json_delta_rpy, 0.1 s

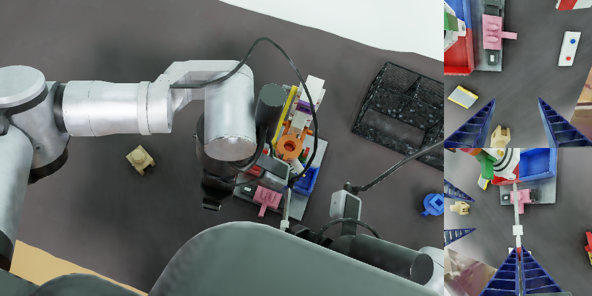R 243 -45 118, 23 50 -83, 2 -86 -51, 6. L 291 95 95, -16 -5 -99, -98 -12 17, 66. Camera 114 21 892, 30 12 -95, 36 -93 0

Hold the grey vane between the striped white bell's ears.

{"right": {"grip": 0.00}, "left": {"position": {"x": 12.2, "y": 7.0, "z": -6.2}, "rotation": {"roll": 2.4, "pitch": -2.2, "yaw": -6.4}, "grip": 0.65}}
